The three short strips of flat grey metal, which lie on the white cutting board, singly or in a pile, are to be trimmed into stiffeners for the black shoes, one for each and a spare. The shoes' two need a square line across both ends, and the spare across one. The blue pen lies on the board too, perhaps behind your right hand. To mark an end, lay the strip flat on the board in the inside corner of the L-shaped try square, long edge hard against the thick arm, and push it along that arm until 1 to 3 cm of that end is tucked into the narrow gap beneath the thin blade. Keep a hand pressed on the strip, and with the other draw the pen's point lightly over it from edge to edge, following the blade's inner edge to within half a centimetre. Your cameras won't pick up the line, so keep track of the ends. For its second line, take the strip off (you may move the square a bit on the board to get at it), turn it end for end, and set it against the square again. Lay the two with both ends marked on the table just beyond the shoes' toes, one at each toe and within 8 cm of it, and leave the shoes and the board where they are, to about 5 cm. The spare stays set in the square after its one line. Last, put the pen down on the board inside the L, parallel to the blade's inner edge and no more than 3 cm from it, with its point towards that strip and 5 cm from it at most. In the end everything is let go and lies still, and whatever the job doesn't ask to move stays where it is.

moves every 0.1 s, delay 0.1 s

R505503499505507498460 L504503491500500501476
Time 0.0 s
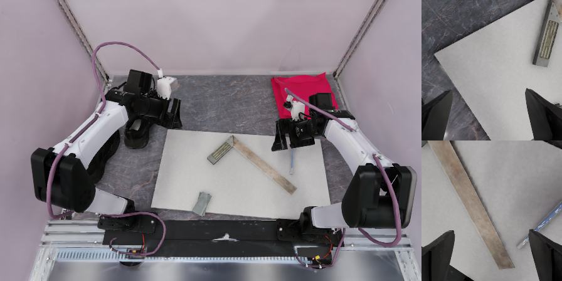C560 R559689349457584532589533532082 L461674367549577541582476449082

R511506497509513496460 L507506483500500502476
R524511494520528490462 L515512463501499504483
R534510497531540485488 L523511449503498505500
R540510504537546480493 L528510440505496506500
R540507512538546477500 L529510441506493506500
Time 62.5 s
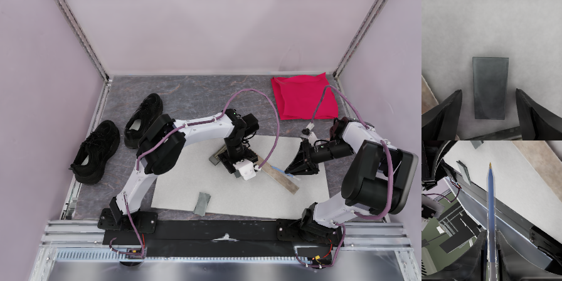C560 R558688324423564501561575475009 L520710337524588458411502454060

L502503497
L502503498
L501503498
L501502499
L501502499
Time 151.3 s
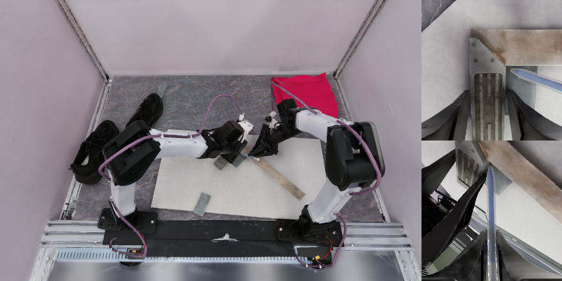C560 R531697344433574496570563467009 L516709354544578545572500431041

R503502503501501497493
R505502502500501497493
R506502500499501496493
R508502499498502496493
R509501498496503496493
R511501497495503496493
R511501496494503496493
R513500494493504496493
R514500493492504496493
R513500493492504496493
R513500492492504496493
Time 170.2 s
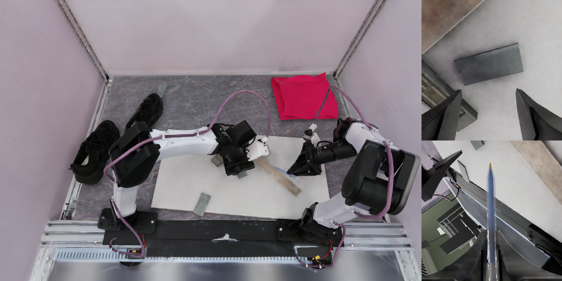C560 R560688323423564502561575475009 L519703337542591500499501400060

L517489491497580491500
L509493488496580493500
L505494486495571493500
L501493485494563493500
L500497487493544493500
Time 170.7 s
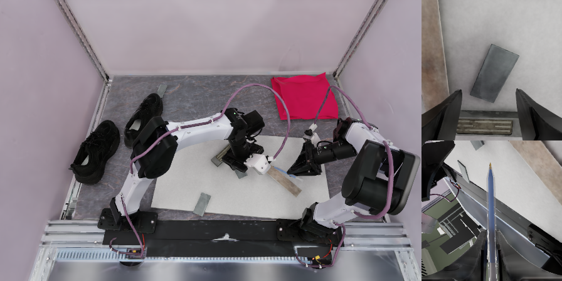C560 R560688323423564502561575475009 L522704337527591468424500435060

L501501489493530492500
L503507491493517492500
L507511494493509492500
L508513495493505492500
L509515496493502493500
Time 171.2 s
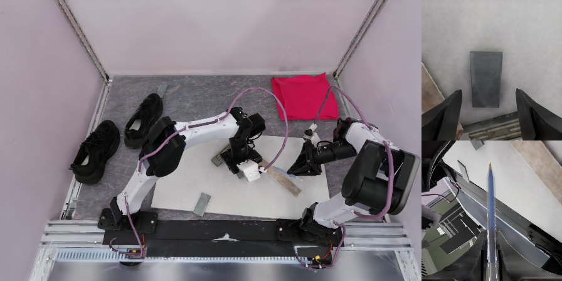C560 R560688323423564502561575475009 L521707335518591462410499456060

L510511497494501492500
L511506498494501492500
L511502498494501491500
L511500498494501492500
L511500498494500492500
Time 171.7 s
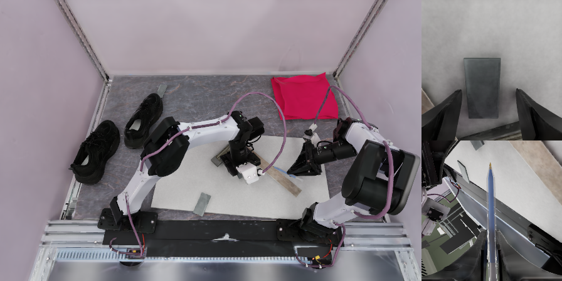C560 R560688323423564502561575475009 L520711335517590461410498457060

L511500497494500492500
L510500497494500492500
L509500497494500493500
L507500496495501495500
L505500496496501496500
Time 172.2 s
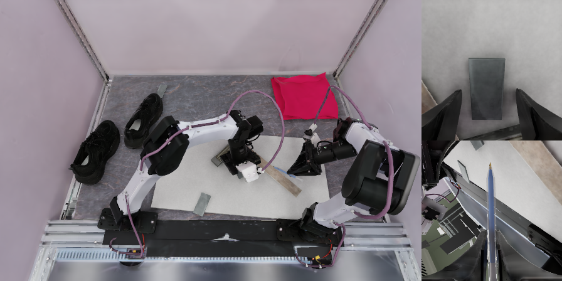C560 R560688323423564502561575475009 L521711335521588458410500456060

L505500495498501498500
L504501496
L503501497
L502501498
hold
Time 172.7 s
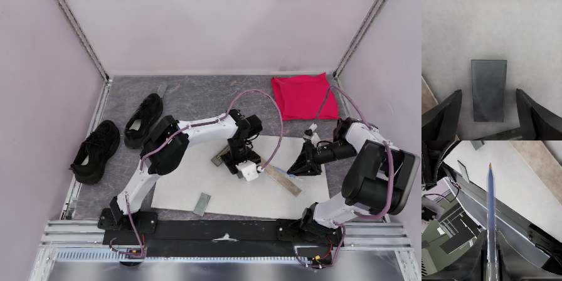C560 R560688323423564502561575475009 L522710335522587456410501457060

hold
L501501500500500500462
L501501500500500500462
L501501501501500500473
L502501503501500499487
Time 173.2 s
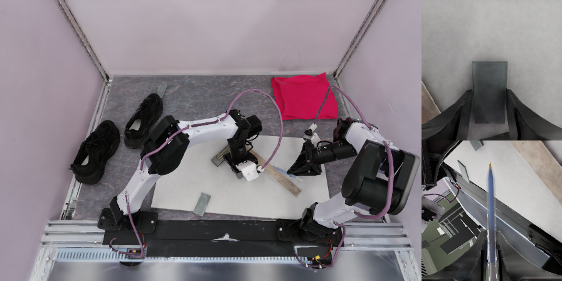C560 R560688323423564502561575475009 L522710334522586455410500456037

L501501502501500499486
L502501502501500499486
L501494502
L501488502
L501473502
L501459502
L501452502502497499490
L497451500501494500490
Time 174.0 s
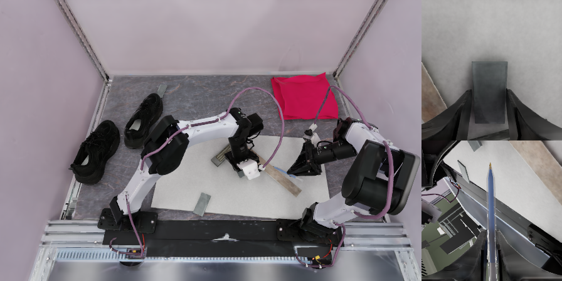C560 R560688323423564502561575475009 L524706336525586456410503456037

L492460500499479502490
L492461503499465501490
L494459508500448500490
L498456512502438498490
L503457519503430496490
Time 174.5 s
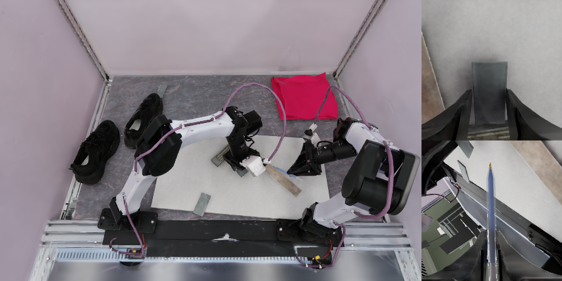C560 R560688323423564502561575475009 L521704334531586460426496433037

L505462525505426496490
L505471527505423497490
L505478530505421497490
L504482529506421496490
L503482529507420495490
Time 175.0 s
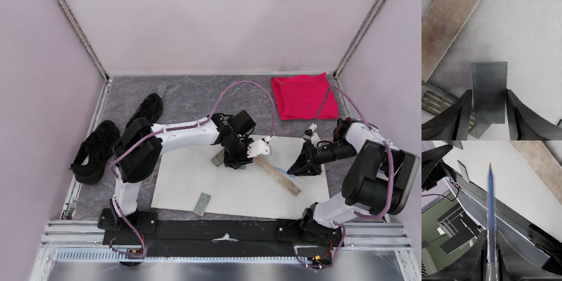C560 R560688323423564502561575475009 L520702338545589494498494400037

L502483528508428494490
L502483528509436493490
L501487525509454493490
L500492521509468494490
L500491518508480496490
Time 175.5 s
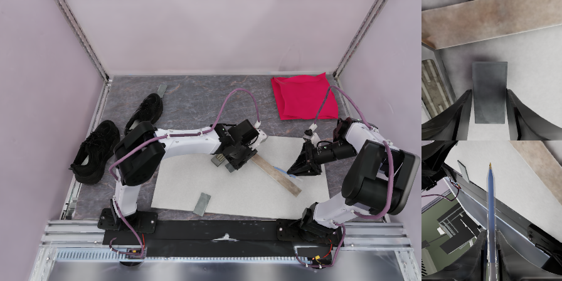C560 R560688323423564502561575475009 L521706342537590524560496420037

L500489515508486497490
L501486513508490497490
L501485512507492497490
L500486511507493498490
L499486511507494498490
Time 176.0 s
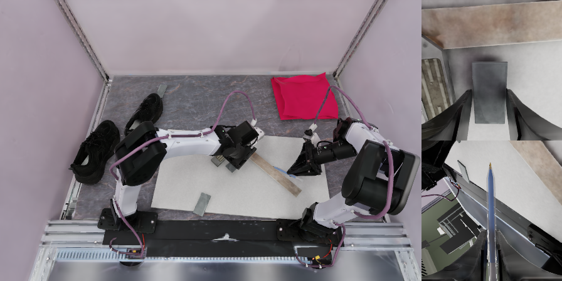C560 R560688323423564502561575475009 L521707343536589529568496427037

L499486510507495499490
L499487508506496498490
L500487506504497498490
L501488504503498498490
L502488502
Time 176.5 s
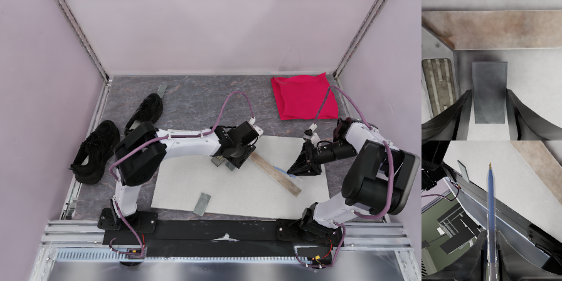C560 R560688323423564502561575475009 L520707345534587535571500430037

L502491501
L501495500
hold
hold
hold
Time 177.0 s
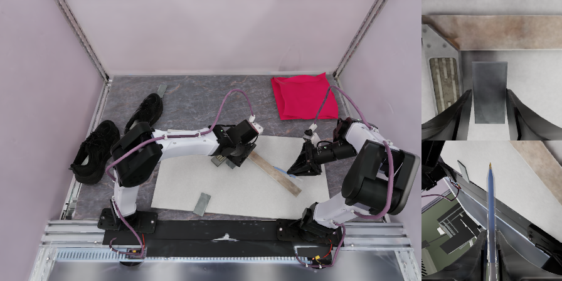C560 R560688323423564502561575475009 L520704346535586537572500431037

L501503500
L502507500
L502511501
L503516501
L503519501
L501522500
L499524499498501502490
L497525498498501503490
L497524498497501503490
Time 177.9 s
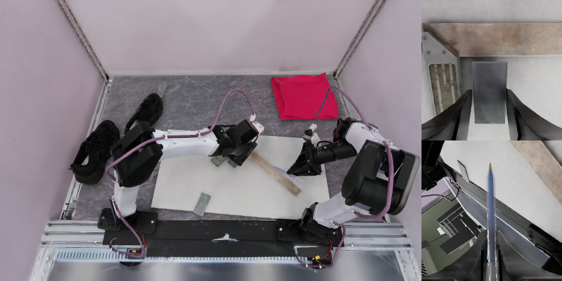C560 R560688323423564502561575475009 L522704347538584538572499431037

L497523497497501504490
L496523497497501504490
L496523497497501504490
L496521497497501504490
L497513498498501502490
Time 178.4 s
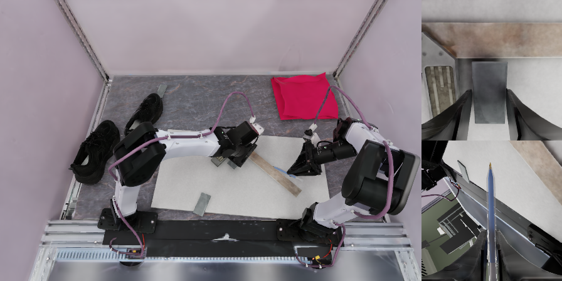C560 R560688323423564502561575475009 L521708347536586537572500431037

L499504499
hold
L502497501
L501497501
L500497501
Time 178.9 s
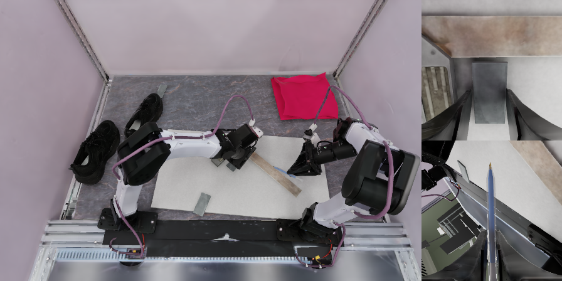C560 R560688323423564502561575475009 L521710346535586536572499430037

L500497500
L500497500
L500497500
L500497500
L500498500
L500498500
L500499500500500500524
L500500500500500500524
L500497500500500500521
L500493500
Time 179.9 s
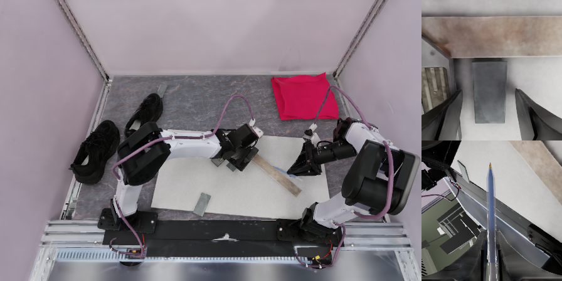C560 R560688323423564502561575475009 L521710346536586536572499430059

L501479499
L501464498
L502452498
L504443499
L501455500
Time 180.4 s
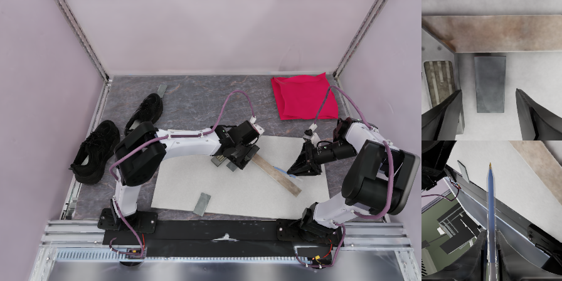C560 R560688323423564502561575475009 L522701346536586536571499430060

L496472500
L488490506498500504500
L482498514497500505500
L479499523497500505500
L476500532496500504500
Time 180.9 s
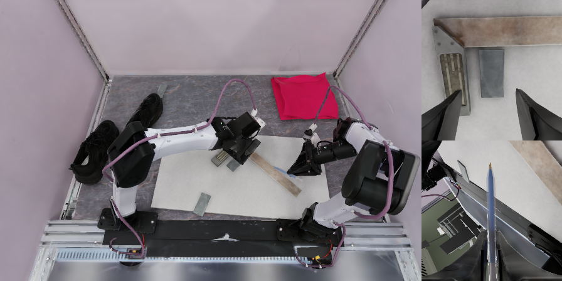C560 R560688323423564502561575475009 L520696347535587535571500429060

L479507529497500504500
L485514521497501503500
L493525509497502503500
L498534503497502503500
L499538501497501503500
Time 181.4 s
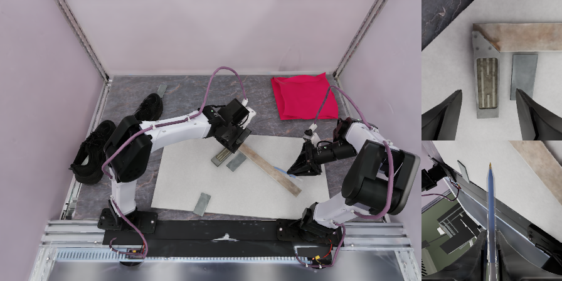C560 R560688323423564502561575475009 L513697357534588534571500430060

L498537501497501503500
L499529502498500502500
L499522503
L499517502
L498516501
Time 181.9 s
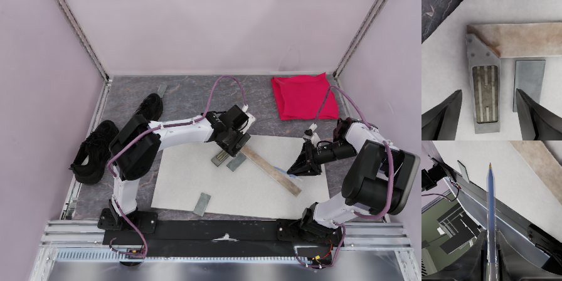C560 R560688323423564502561575475009 L514704357534588534570500429060

L497515501497499502500
L496515500497499503500
L495516500497499503500
L495515500497499503500
L496514500497499503500
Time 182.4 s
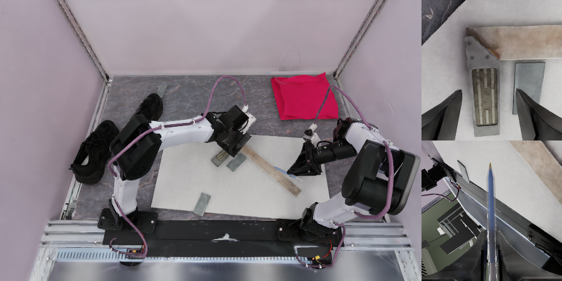C560 R560688323423564502561575475009 L514706357533588533571500429060

L497508500
L498503500
hold
L500498500
L500498500
L500498499
L500498499
L500498499
L500498500
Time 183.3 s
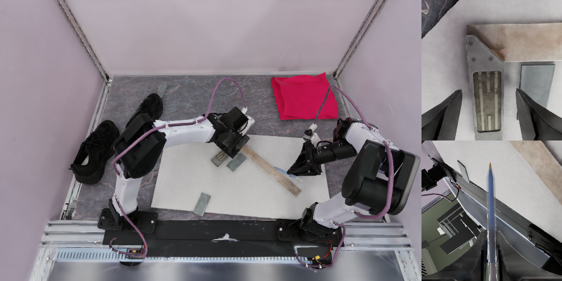C560 R560688323423564502561575475009 L513708357531590531571500429060

L500498500
L501498500
L501497500
L503498499501501499500
L504498497
L507498492501503499500
L510497488501504499500
L512498485501505499500
L515497481501506499500
L515498480501506499500
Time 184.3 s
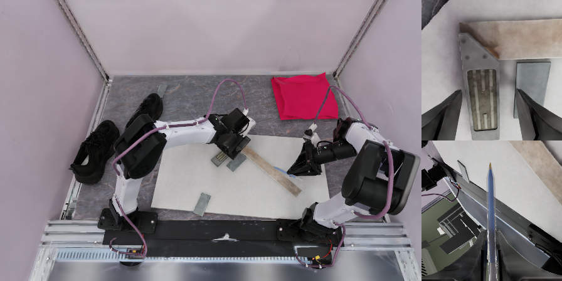C560 R560688323423564502561575475009 L514708354531590530569500428060

L515498480501506499500
L514498482500506499500
L513498484500505499500
L509491491501503497500
L507485497502502496500
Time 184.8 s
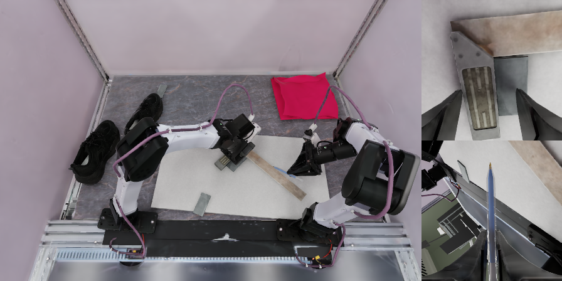C560 R560688323423564502561575475009 L517708350532590529566501425060

L505472503504500493500
L503458509506499490500
L502453511506498489500
L502455510506499489500
L500471503503509494500
L499485495501519499500
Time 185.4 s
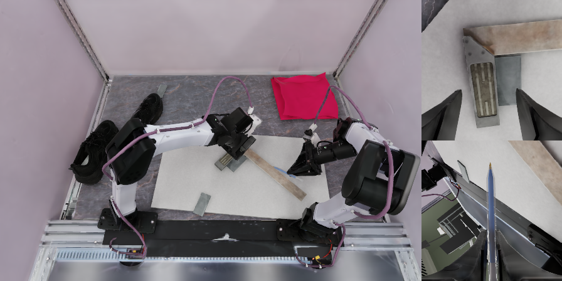C560 R560688323423564502561575475009 L518698352540586533566499425060

L498494482499538504500
L497495473499553507500
L496495468499564509500
L497494466500569509500
L496498465502572510500
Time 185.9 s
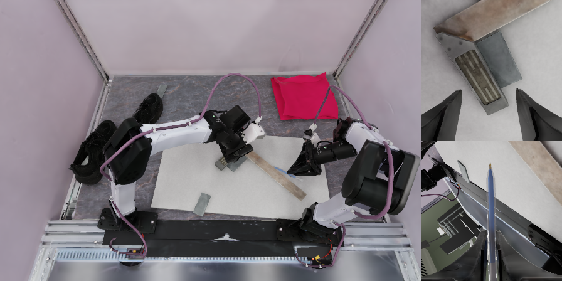C560 R560688323423564502561575475009 L516696345544589509519500402060

L493506460503574512500
L490515461503566513500
L491518463502559511500
L494521474501541507500
L497523485500527503500
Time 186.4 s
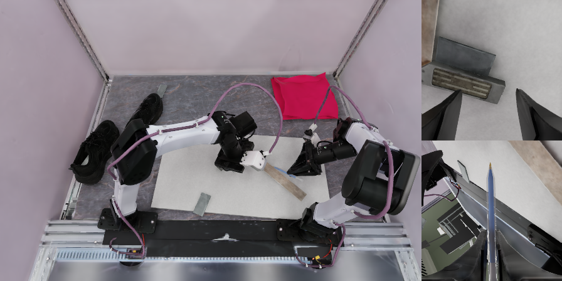C560 R560688323423564502561575475009 L513699335529595486450503414060

L500520491499515501500
L499520491498510501500
L500517492498506501500
L501513492497505501500
L501511492497504501500
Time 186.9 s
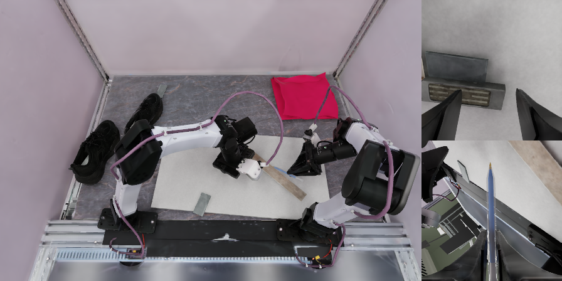C560 R560688323423564502561575475009 L513702335527595485441504419060

L501510492497504501500
L501509492497503501500
L501508492497503501500
L500508492497503501500
L500505493498502500500
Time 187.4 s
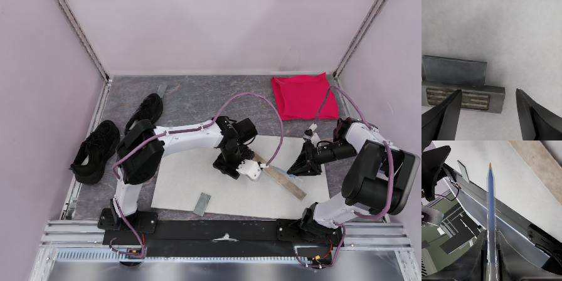C560 R560688323423564502561575475009 L513704334526595483440502420060

L500503495
L499501498
hold
hold
hold
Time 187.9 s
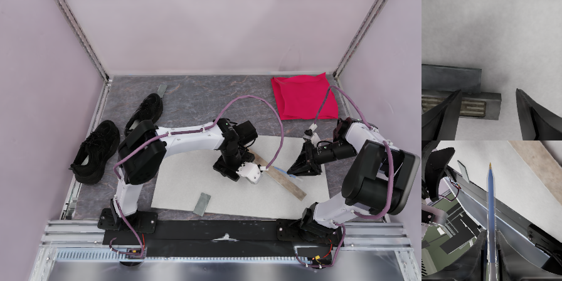C560 R560688323423564502561575475009 L513705332525595481438501421060

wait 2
L500498501
L500498501
L500498501
L500498501
L500499500501500500460
L500500500501501500460
L500503500501502500460
L500505500501502500483
L500508500501502500489
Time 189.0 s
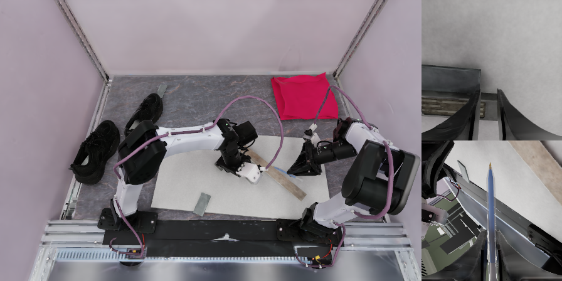C560 R560688323423564502561575475009 L513706332525595481438501421012

L500510500
L501511500
L501512500
L502510500
L501509500
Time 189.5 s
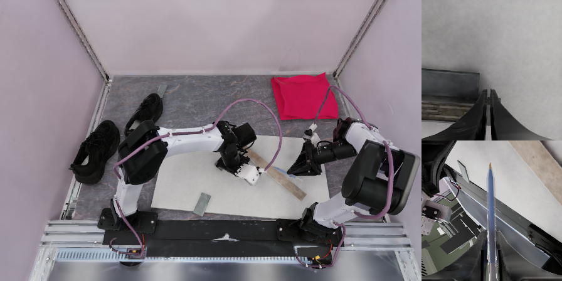C560 R560688323423564502561575475009 L513708332526595481438502422002

L501508500
L500508500
L499508499
L499508499
L499507499
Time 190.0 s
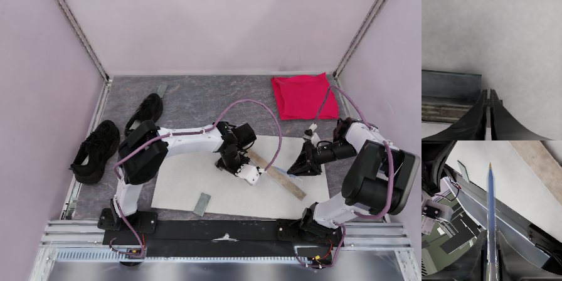C560 R560688323423564502561575475009 L513709333527595482437503422002

L499506499
L499503499
hold
hold
hold
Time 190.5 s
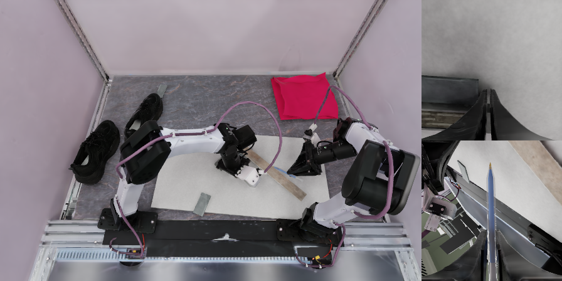C560 R560688323423564502561575475009 L513710332525595481437501423002

hold
L500499501500500500540
L500499501500500500540
L500499501500500500540
L500499501500500500529
L500499501500500500523
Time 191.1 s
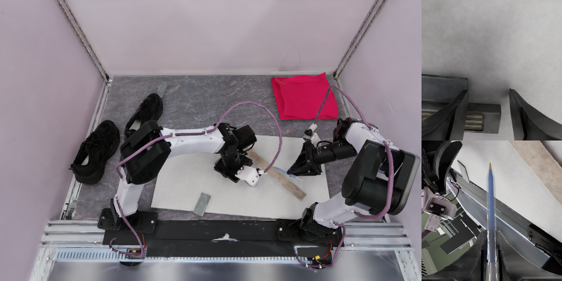C560 R560688323423564502561575475009 L513710332525595481437501423051

L500499501500500500511
hold
hold
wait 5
L500495499500500500492
L498491498500500499492
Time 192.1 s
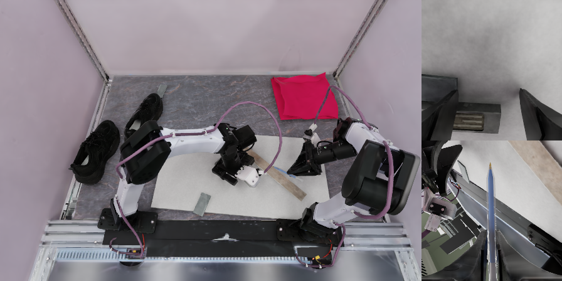C560 R560688323423564502561575475009 L513710332525595481436501423067

L499476498502499496494
L500462498504499493500
L502451499506499490500
L504444501507499488500
L503457500505499490500
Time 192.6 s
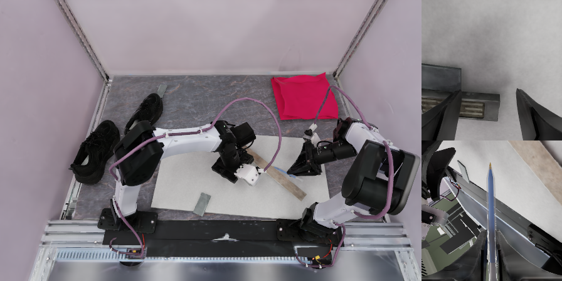C560 R560688323423564502561575475009 L513701332531594484437508423061

L501473500503498494500
L502485505499488494500
L504489511496478493500
L508489520492461489500
L510489528490448484500
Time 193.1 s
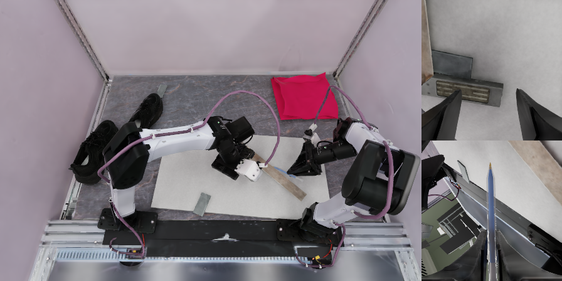C560 R560688323423564502561575475009 L514697334537592488447510416061

L511490535489437480500
L513487537491433476500
L517483539495430473500
L519480541499429471500
L518481541503433472500
